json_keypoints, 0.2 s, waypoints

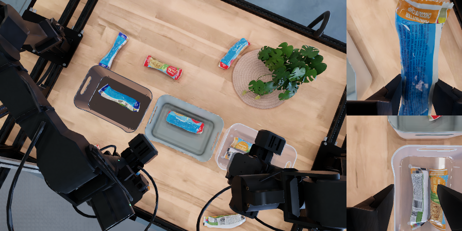R -113 -170 132, 2 24 -97, 100 1 2, 43. L -236 84 121, -5 -23 -97, -90 43 -6, 26. Camera -120 17 697, 9 4 -99, 41 -91 0
{"right": {"points": [-115.1, -198.9, 248.6, -144.7, -170.1, 131.5, -81.4, -169.6, 132.7]}, "left": {"points": [-230.3, 111.1, 238.0, -256.6, 93.6, 120.0, -215.4, 73.7, 122.7]}}

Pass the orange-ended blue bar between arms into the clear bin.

{"right": {"points": [-127.2, -202.1, 253.0, -160.5, -153.3, 142.9, -90.9, -153.1, 144.0]}, "left": {"points": [-220.8, 120.4, 238.4, -239.8, 77.5, 127.6, -221.4, 69.8, 129.2]}}
